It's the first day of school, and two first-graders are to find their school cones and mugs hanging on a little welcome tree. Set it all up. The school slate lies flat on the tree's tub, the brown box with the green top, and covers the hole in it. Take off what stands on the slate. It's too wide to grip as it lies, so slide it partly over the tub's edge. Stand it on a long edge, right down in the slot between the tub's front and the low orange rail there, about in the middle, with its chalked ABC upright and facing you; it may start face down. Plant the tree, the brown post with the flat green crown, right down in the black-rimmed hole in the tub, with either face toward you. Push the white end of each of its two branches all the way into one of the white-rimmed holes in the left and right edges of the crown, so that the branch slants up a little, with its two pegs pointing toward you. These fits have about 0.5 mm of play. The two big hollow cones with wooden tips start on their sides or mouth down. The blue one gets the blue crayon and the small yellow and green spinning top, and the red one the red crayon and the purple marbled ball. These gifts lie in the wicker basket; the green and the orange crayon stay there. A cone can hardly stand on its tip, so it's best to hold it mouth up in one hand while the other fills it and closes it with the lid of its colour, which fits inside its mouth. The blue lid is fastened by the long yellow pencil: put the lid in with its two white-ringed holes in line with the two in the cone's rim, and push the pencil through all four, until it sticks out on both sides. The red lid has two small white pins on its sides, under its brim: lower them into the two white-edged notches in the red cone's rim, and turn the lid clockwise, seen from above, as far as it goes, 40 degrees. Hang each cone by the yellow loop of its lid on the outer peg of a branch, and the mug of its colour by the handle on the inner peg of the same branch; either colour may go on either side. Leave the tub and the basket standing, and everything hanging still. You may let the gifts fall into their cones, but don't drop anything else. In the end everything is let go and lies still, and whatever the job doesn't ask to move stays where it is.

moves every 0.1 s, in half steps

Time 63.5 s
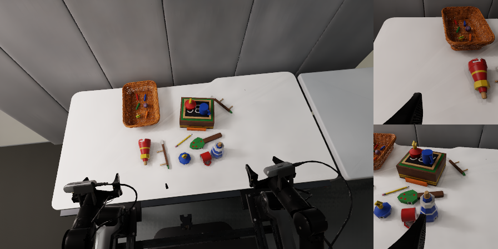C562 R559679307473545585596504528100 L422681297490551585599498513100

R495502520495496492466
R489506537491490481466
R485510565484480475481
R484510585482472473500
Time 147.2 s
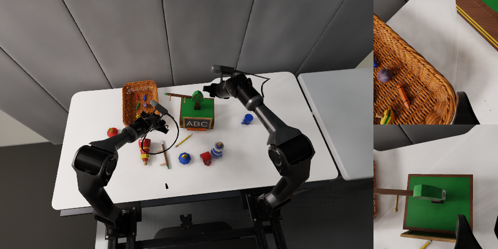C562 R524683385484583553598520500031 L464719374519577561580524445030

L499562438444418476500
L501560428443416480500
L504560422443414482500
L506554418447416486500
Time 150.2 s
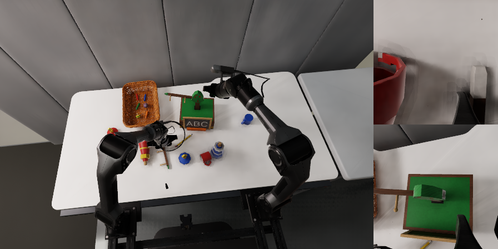C562 R524683385484583553598520500031 L465746352495599514596501529030

L492504503
L494504502
L496502500500502502471
L498502500500502502471
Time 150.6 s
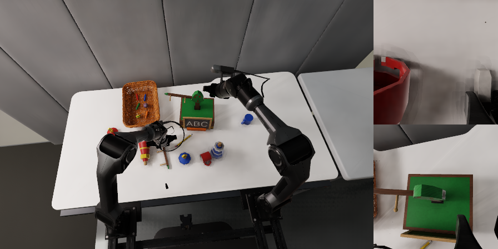C562 R524683385484583553598520500031 L464746352495599514596501528012

L498500500500502502485
L498500498500500500492
L500500498500500500492
L500500498500500500492
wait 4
R484486495514498503500 L500488500
R471472490530494506500 L500474500
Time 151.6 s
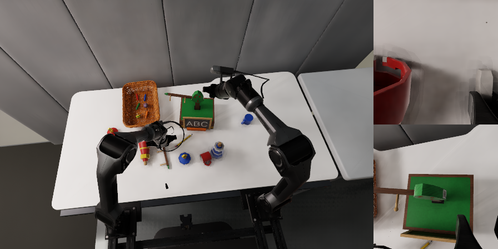C562 R523683385483582555598519501031 L464746352495599515596501528009

R454450476551488516500 L506452500500494494492
R444434466564482523500 L514434503503486488492
R447442454566476531500 L528426504502466474492
R454452444561470537500 L540424505503450464492
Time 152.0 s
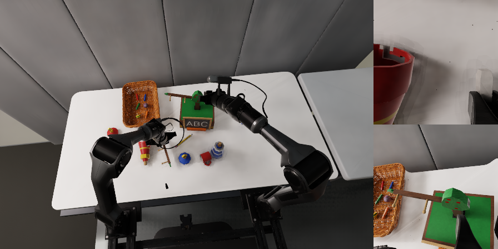C562 R516676378468558575594527519031 L466738352500599516593494537009

R469486433545464539500 L549428512502432452492
R479512426531462540500 L555430516498420444492
R492546423511460541500 L554434524494414439492
R502568420491462541500 L556436530493414437492
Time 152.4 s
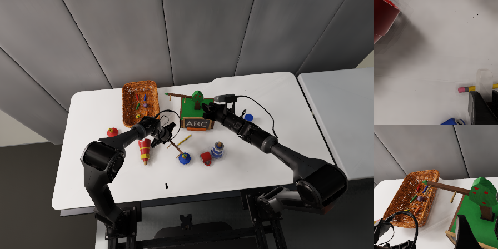C562 R514681366443537573581542541031 L474728353520596518564473572009

R502566426481468535500 L553438536491414437492
R503554438476474528500 L553436540491414437492
R501534466483484517500 L553436546487414437492
R499520484489492509500 L552434550485414437492
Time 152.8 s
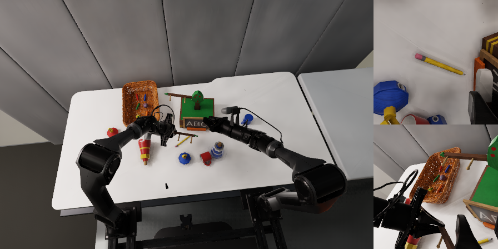C562 R514689356429535561568557546031 L481722358537589525520466592009

R490514505496498504500 L554434550485420437492
R483512519 L558432552485424439492
R472516530 L555438544490440449492
R463512539 L552444534493454457492
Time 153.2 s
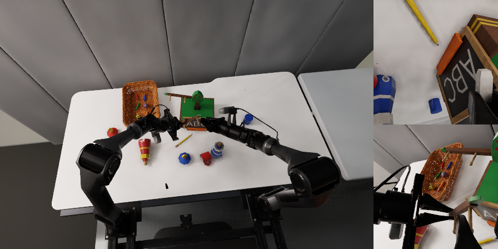C562 R512691357428536559566559546031 L488715364550579535470478593009

R467512538 L536458523498474474492
R474510532 L525468516501488484492
R486506521 L515474513503494490492
R495504516 L513476511504498494492
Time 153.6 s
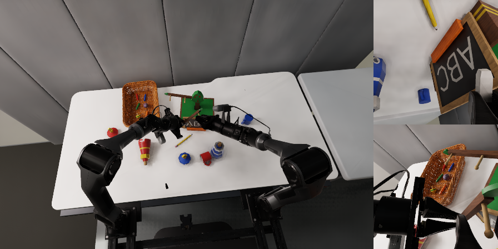C562 R506693361427535559566560546031 L492713366553576539458483589009

R501502512 L513478511504498494492
R501502510 L513478511504500494492
R501500508 L509482509
R501500508 L506488504
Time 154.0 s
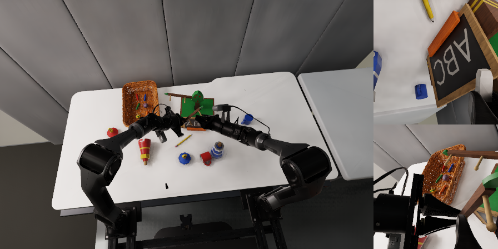C562 R506693362427535560566559546031 L493711367554574541457483588009

R501502508 L504494500
R502502506 L502496498
hold
hold
